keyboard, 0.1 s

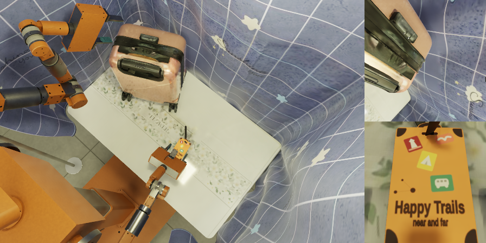R -21 1410 264, 38 71 59, 85 -1 -53, 87. L -241 868 594, 63 65 42, 54 -76 36, 88. Camera 1439, 0 96 29, 100 0 0

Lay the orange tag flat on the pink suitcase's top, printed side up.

R> d1 f1 L> x1
